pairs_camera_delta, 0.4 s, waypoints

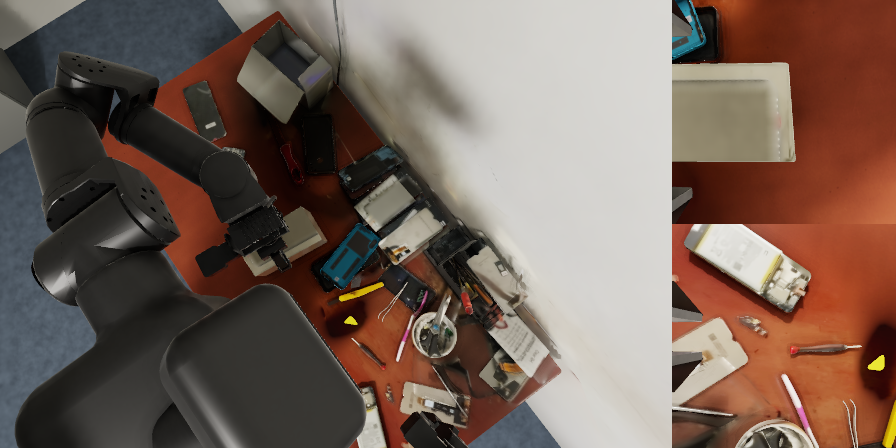R 184 426 862, -20 -4 98, 70 -71 11, 23. L -140 41 899, -1 16 99, -50 -85 14, 103. Camera 1048, 0 -16 -99

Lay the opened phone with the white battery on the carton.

R: position x=+0 y=+0 z=+0 grip=+1 | L: position x=+1 y=-5 z=-6 rotation rx=+0.4 ry=+0.3 rz=-0.1 grip=-3
